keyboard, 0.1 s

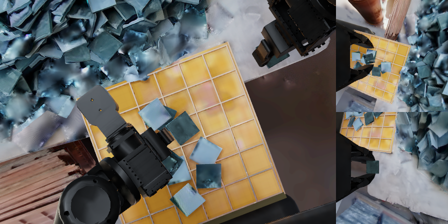R 204 960 285, -2 100 0, 86 2 51, 46. L -40 937 90, 1 99 15, 79 -10 61, 59. Camera 1002, 0 99 17, 100 0 0

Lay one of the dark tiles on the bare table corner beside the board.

R> d2 f1 w1 e1 x5 L> d2 f5 w19 k1 x1
